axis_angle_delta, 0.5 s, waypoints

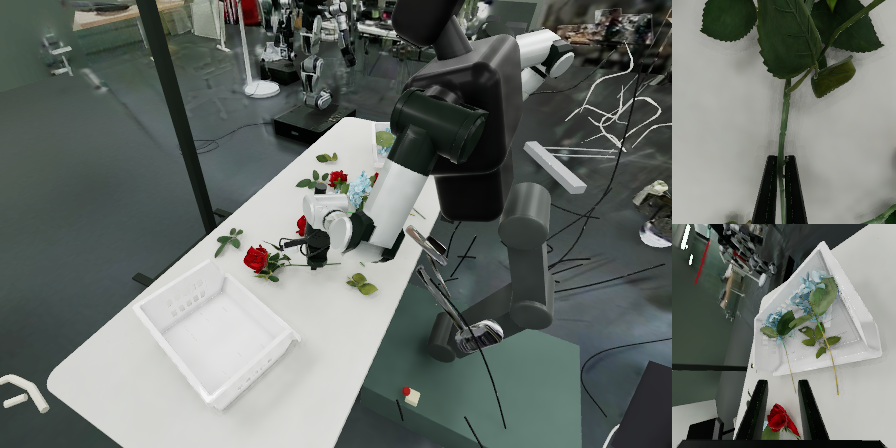R 129 -518 215, 74 -43 -52, -63 -19 -75, 31. L 291 215 36, 13 11 -98, 62 -79 -1, 5. Camera -157 845 880, 38 -65 -66, -87 -50 -1

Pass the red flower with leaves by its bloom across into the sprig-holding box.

right position: 0.0 -0.1 0.0; rotation: 0.40 0.80 -0.44 0.2; gripper: 3.2
left position: 0.0 0.0 4.0; rotation: -0.46 -0.30 0.84 0.3; gripper: 0.0
